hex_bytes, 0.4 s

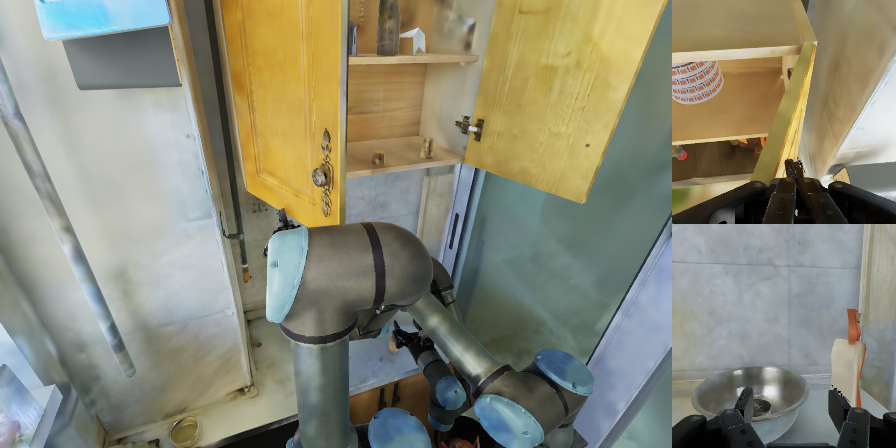R 246 869 840, -22 11 97, 98 -1 22, 66. L -118 330 633, -28 -76 58, -90 0 -43, 0. Camera 1055, 0 49 87, 100 0 0

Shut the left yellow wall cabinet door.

7637F67FF81F7E080C3F482A700827800800800FF5
